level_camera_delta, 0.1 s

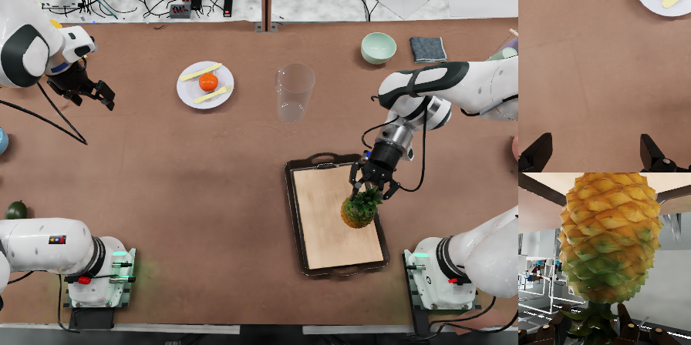R 268 814 221, -48 20 -86, 88 7 -47, 50. L -456 709 470, 0 100 0, 99 0 -17, 89. Camera 1026, -1 93 36, 100 2 0

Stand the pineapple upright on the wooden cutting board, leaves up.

R483501510502502509462 L500500500500500500501
